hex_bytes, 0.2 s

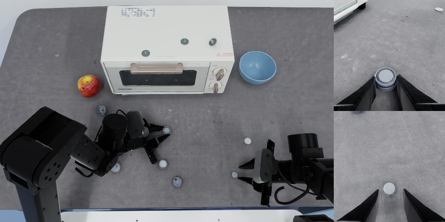R 209 749 173, -64 75 17, 26 1 97, 30. L -15 770 303, 81 42 40, 44 0 -90, 26. Camera 779, -1 90 44, 100 1 0

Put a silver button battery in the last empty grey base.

7FB7FA80180C7F6804AA8800800800800800800C58
